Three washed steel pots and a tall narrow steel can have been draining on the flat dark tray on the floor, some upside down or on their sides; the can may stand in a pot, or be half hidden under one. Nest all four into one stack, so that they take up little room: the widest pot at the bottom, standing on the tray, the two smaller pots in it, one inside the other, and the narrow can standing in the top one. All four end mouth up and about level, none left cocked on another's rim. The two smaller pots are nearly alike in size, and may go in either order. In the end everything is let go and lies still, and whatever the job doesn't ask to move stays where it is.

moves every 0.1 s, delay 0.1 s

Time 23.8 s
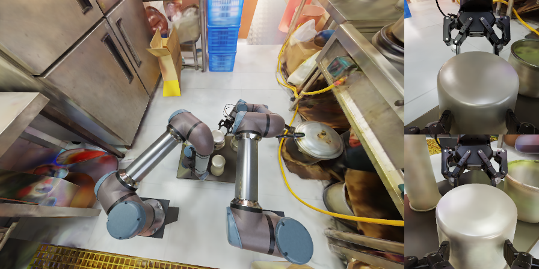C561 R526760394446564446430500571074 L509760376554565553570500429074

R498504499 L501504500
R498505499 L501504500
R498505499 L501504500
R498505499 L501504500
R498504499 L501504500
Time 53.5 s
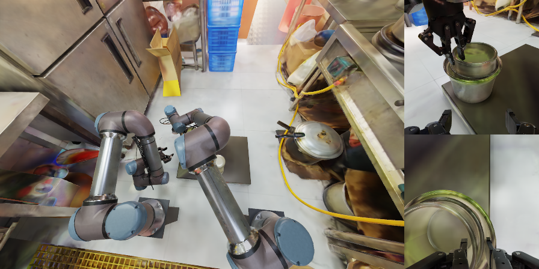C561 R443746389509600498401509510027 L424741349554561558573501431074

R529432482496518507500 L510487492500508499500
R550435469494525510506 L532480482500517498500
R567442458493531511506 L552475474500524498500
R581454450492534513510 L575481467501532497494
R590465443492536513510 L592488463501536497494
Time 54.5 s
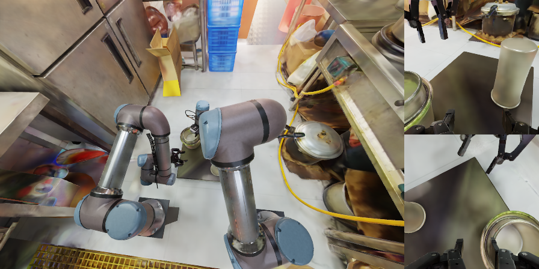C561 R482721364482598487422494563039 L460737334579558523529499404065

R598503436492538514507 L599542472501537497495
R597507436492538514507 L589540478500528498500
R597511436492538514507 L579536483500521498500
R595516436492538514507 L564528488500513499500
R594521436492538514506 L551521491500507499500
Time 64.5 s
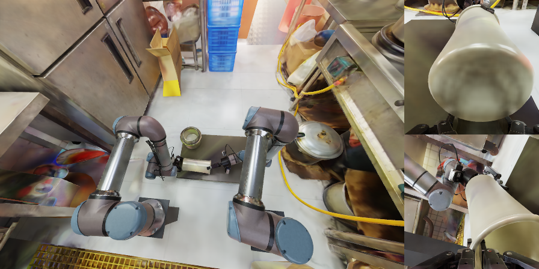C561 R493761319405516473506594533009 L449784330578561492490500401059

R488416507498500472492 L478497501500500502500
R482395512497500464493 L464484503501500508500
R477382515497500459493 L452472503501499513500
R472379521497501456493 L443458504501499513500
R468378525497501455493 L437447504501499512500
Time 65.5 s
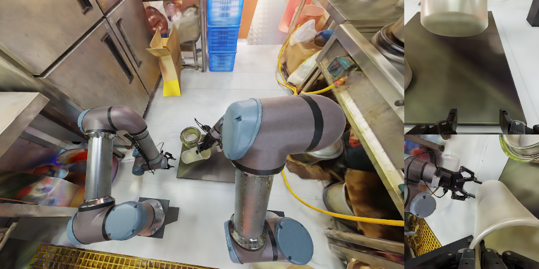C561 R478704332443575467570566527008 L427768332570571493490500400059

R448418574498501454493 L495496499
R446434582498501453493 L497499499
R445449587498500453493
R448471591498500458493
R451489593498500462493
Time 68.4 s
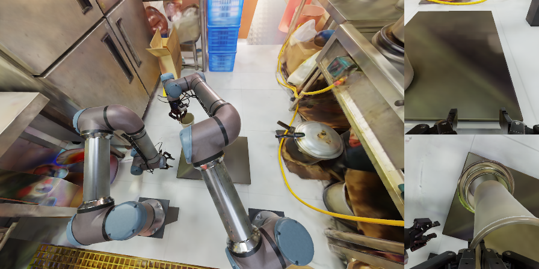C561 R450701385509592462597500524008 L425767332569572493490500400059

R499573498
R499560498
R499548498
R499533498
R500521499
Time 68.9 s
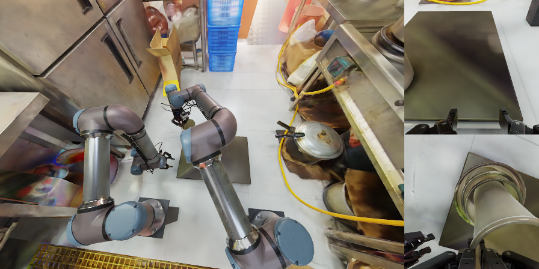C561 R449718385509592462597500524008 L425767332569572493490500400059

R500513499
R500507499
R500504499
R500503499
R500502499
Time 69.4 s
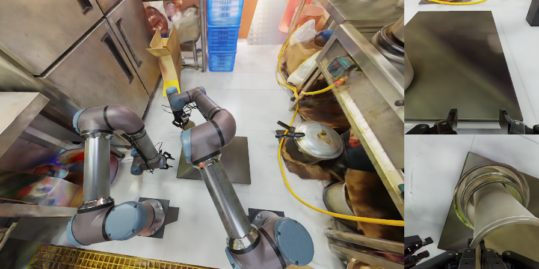C561 R449721385509592462597500524008 L425767332569572493490500400059

hold
hold
hold
hold
hold
R499500500500500501519
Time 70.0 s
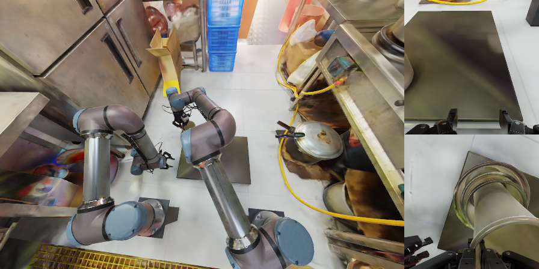C561 R449722384509592462597500524008 L425767332569572493490500400059

R499500500500500501519
R499496501500500501519
R499491502500499500519
R498473505500499500510
R497456508
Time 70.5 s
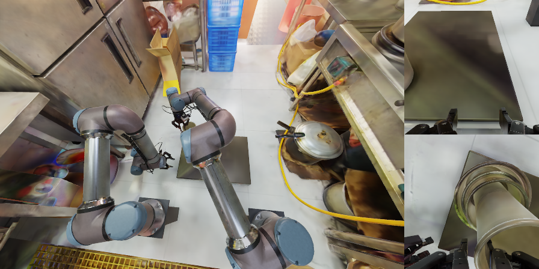C561 R449722384509592462597501524026 L425767332569572493490500400059

R487439509500500500525
R477427508501500500525
R472434505501500500534
R469443503501500500534
R477463500500500500520
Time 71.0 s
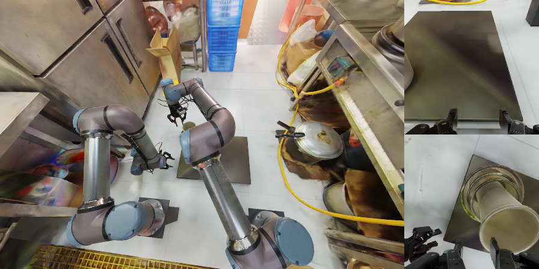C561 R445705386509592462597501525046 L425767332569572493490500400059

R485479499500500500509
R491488499
R496495500
R498498500
hold
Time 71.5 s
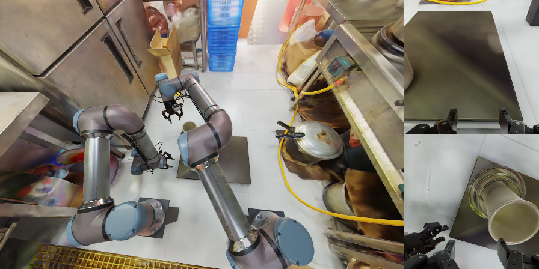C561 R440698386509592462597501525060 L425767332569572493490500400059

hold
hold
hold
hold
hold
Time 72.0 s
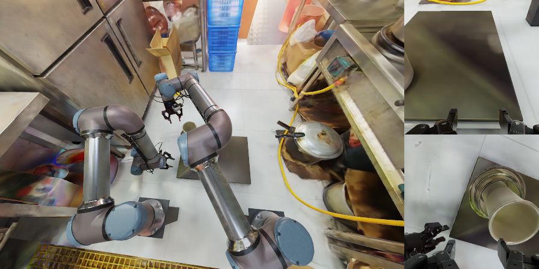C561 R440698386509592462597501525060 L425767332569572493490500400059

hold
hold
hold
hold
hold
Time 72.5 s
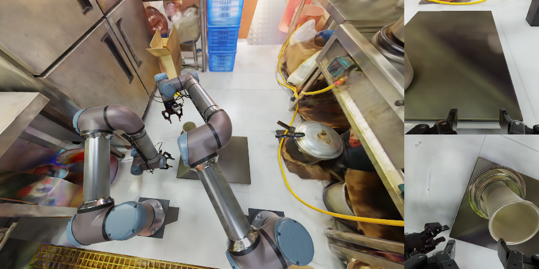C561 R440698386509592462597501525060 L425767332569572493490500400059

hold
hold
hold
hold
hold
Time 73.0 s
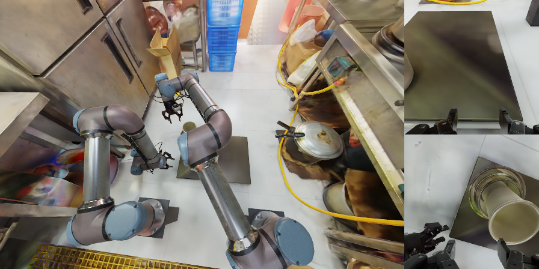C561 R440698386509592462597501525060 L425767332569572493490500400059

done
